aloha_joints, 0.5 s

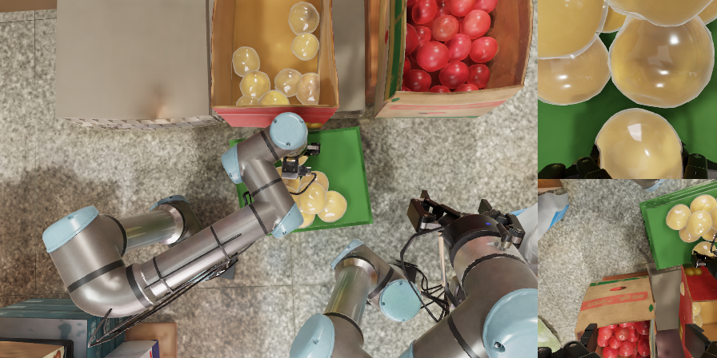R joints 59 -114 48 -49 -77 -28, 261 -226 514, 46 -1 -89, 0 100 -1, 87. L joints 39 -101 109 -99 -90 -55, 360 60 55, -1 0 -100, -8 100 0, 69. Camera 212 4 1205, 5 10 -99, 16 -98 -9
[0.683, -1.758, 1.908, -1.724, -1.578, -0.968, 0.79, 1.027, -1.987, 0.844, -0.849, -1.343, -0.492, 1.00]

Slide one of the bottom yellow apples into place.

[0.614, -1.760, 1.902, -1.716, -1.578, -1.036, 0.34, 1.027, -1.987, 0.844, -0.849, -1.343, -0.492, 1.00]
